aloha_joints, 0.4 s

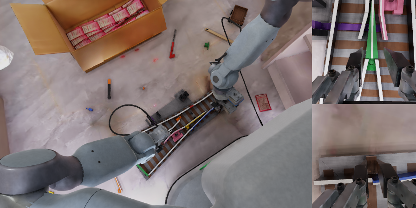R joints 12 69 -123 92 -22 9 -27, 186 -185 31, -28 -2 -96, -6 100 0, 14. L joints -8 -48 112 -105 -53 22 -8, 223 139 70, 2 -26 -97, -99 -11 1, 29. Camera 151 199 1089, 21 -14 -97, -55 -84 0
[-0.133, -0.831, 1.950, -1.834, -0.933, 0.392, -0.147, 0.28, 0.210, 1.211, -2.151, 1.599, -0.379, 0.162, -0.476, 0.14]

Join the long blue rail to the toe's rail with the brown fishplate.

[-0.133, -0.831, 1.950, -1.834, -0.933, 0.392, -0.147, 0.28, 0.213, 1.213, -2.148, 1.588, -0.376, 0.173, -0.475, 0.00]
